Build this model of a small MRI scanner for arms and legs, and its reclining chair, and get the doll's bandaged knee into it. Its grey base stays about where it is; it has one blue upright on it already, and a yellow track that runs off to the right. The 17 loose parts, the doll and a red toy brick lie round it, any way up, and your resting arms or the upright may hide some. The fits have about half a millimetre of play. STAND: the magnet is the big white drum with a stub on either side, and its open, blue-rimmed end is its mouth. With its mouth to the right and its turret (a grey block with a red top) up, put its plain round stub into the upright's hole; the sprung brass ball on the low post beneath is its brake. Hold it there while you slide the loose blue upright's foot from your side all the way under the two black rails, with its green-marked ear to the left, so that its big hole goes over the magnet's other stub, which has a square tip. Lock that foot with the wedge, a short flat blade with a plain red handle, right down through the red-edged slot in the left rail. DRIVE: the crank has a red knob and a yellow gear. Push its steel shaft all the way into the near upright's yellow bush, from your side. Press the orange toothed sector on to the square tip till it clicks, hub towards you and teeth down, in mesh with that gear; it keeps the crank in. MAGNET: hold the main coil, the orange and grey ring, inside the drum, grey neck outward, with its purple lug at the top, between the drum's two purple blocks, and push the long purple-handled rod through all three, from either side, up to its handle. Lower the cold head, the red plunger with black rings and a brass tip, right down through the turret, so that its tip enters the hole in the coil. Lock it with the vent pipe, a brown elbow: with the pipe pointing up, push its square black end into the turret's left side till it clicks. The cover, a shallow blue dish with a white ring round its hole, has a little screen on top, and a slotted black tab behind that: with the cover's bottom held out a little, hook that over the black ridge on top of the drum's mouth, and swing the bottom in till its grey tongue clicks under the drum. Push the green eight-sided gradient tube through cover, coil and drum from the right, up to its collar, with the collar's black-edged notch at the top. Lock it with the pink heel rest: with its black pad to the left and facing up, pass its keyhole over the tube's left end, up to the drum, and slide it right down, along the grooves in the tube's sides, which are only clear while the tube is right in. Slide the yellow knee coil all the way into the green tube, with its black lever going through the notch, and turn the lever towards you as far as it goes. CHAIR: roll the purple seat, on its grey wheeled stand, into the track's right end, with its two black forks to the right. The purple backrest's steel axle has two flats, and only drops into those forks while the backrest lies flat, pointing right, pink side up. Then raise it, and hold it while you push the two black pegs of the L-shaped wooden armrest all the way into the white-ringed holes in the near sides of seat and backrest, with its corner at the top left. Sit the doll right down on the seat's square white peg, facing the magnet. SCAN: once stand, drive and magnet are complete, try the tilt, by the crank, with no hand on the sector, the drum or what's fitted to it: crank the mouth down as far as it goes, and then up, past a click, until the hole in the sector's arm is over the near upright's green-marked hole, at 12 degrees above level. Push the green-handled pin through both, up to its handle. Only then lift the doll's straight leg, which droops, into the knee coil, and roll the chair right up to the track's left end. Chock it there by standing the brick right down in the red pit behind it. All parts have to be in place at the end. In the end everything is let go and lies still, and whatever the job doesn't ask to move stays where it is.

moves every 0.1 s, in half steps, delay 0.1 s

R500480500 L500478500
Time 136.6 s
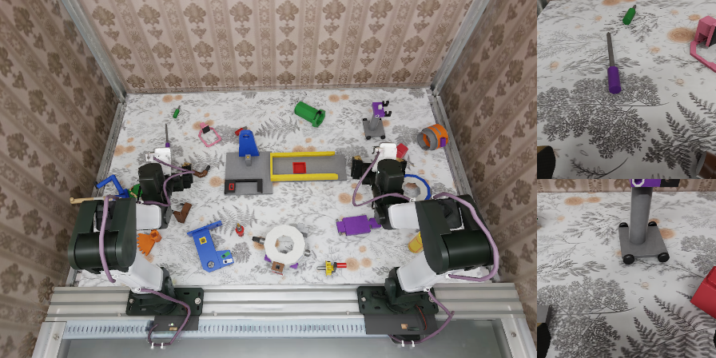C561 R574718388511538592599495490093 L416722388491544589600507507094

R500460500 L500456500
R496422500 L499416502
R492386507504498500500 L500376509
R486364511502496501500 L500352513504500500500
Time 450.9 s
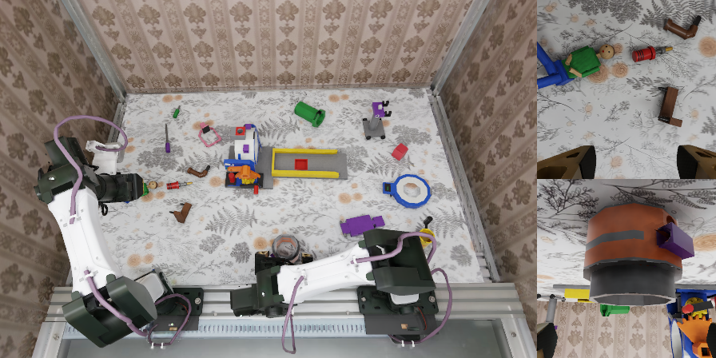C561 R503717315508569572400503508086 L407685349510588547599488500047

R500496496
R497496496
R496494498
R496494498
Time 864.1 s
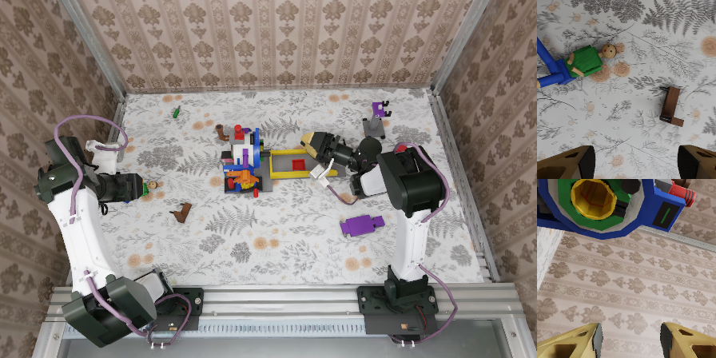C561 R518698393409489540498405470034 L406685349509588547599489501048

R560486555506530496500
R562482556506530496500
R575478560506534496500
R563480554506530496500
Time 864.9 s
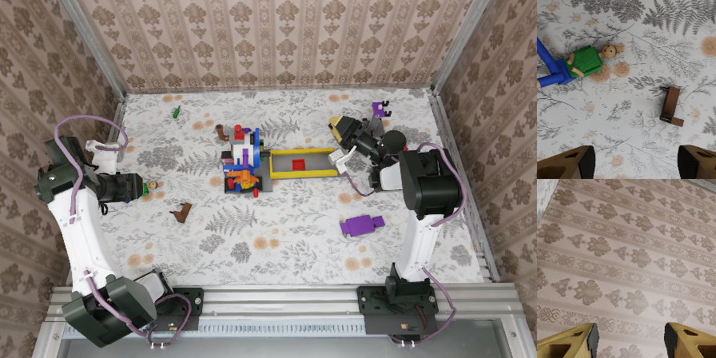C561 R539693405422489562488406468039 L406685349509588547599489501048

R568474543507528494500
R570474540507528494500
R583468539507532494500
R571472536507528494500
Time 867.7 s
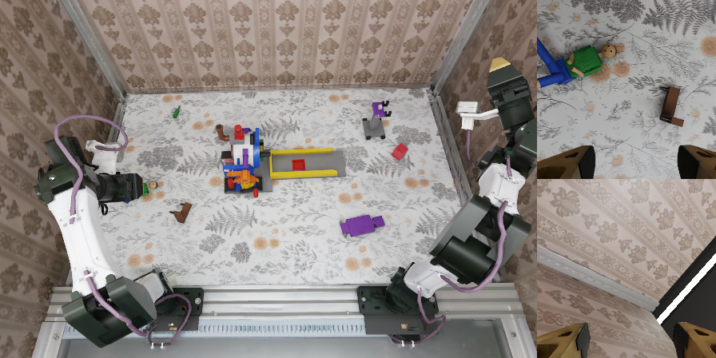C561 R617628390478464591438434459049 L406685349509588547599489501048

R459436470480472510500
R472474493477476516500
R488506512474480523500
R497516521473482525500
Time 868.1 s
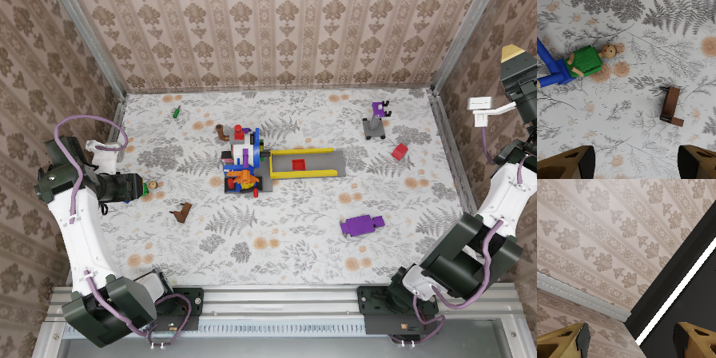C561 R609614382466467588441434453049 L406685349509588547599489501048

R495508520476484522500
R497502516481488517500
R501504516487492514500
R505508518490496511500
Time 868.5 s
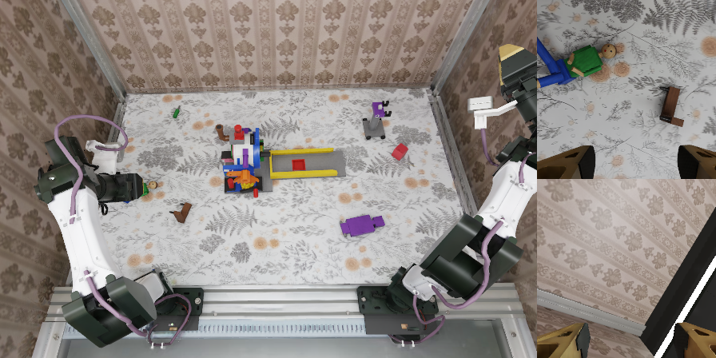C561 R608615382462472588449426455049 L406685349509588547599489501048

R506506516491498509500
R508506517492500507500
R508504517494500508500
R508504515495500506500
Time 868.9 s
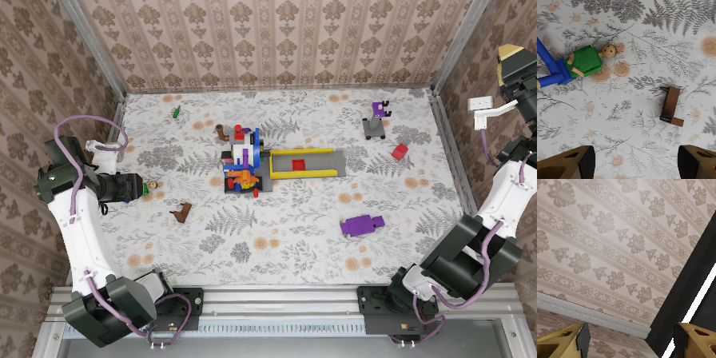C561 R608615382462474589451424457049 L406685349509588547599489501048

R509504513
R507508512
R506508510
R504504506
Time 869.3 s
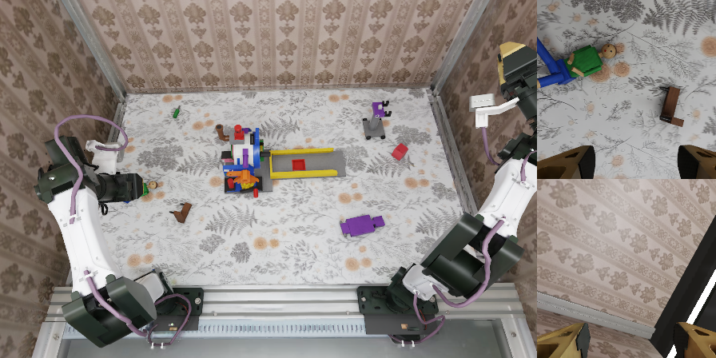C561 R608616384462475589453423458049 L406685349509588547599489501048

hold
hold
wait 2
R497504507490494511500
R490510515481486522500
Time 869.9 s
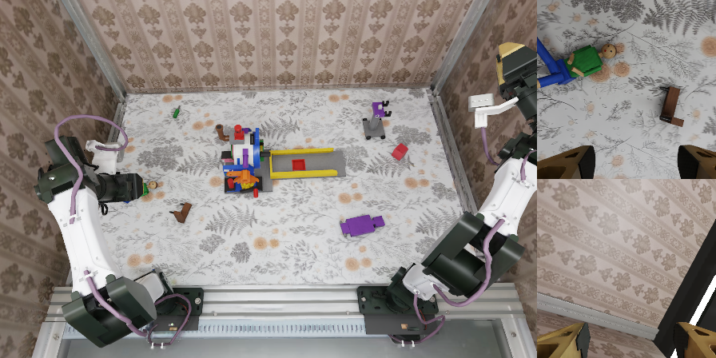C561 R608616384462475589454422458049 L406685349509588547599489501048

R489522528472480531500
R488536534465478537500
R491550538461478541500
R490556540458478542500
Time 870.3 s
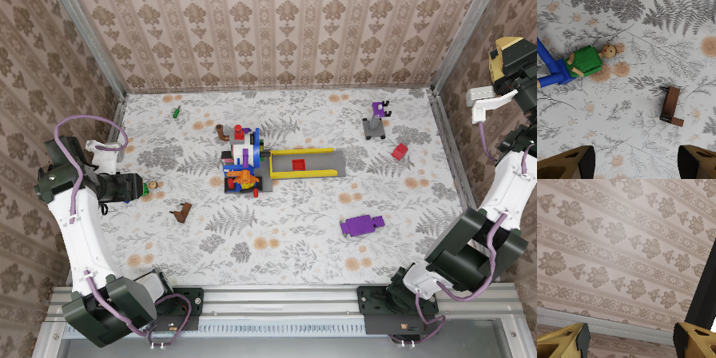C561 R608618389459479589468412465049 L406685349509588547599489501048

R492560540458478542500
R491564542458480542500
R491570542458482542500
R489572541457482544500
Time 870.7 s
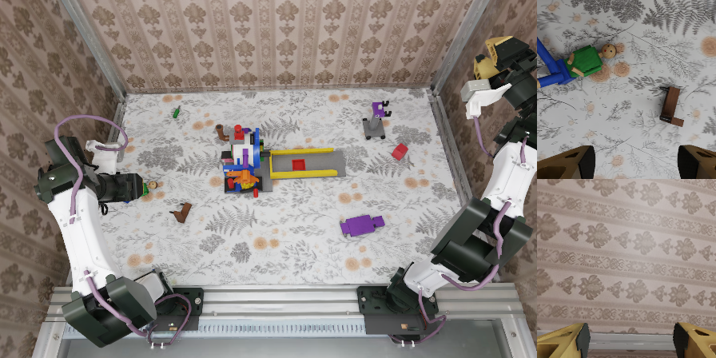C561 R608626397456487589490402481049 L406685349509588547599489501048

R489574541458484542500
R490576540458486542500
R490580540458486542500
R488582539458488542500
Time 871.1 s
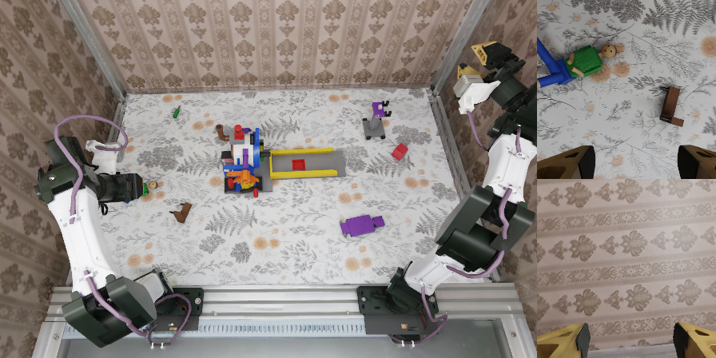C561 R607640405453497588514401505049 L406685349509588547599489501048

R488582539457490539500
R486584538457492539500
R489558523469494527500
R490560522469496527500
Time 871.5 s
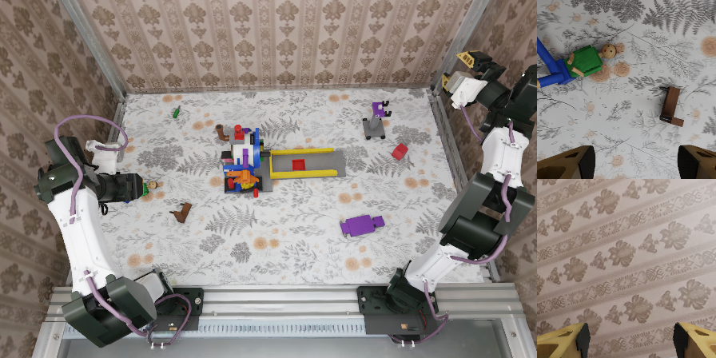C561 R606651411450505586530408523049 L406685349509588547599489501048

R489566523467496528500
R491554520474496523500
R488566521470498526500
R486572520467498528500
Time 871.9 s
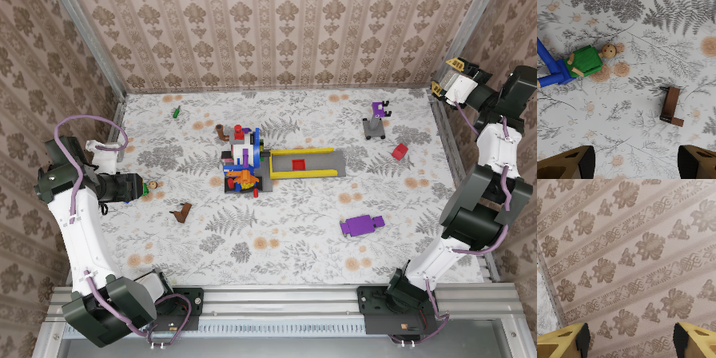C561 R604661415448512585541417537049 L406685349509588547599489501048

R488560516474498523500
R485568517468498525500
R483574516467498527500
R485560513472496522500
